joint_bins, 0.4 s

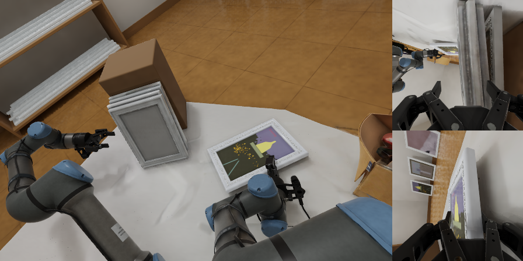R joints -57 -113 -120 -150 298 -90, 625 -145 53, 93 5 -36, -34 -20 -92, 55. L joints -34 -147 -36 -155 44 -31, 610 585 216, 25 -93 -27, 92 31 -23, 87. Camera 152 -202 881, 56 39 -73, 24 -92 -31

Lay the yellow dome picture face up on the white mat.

127 127 142 82 126 129 175 128 128 128 128 128 128 255
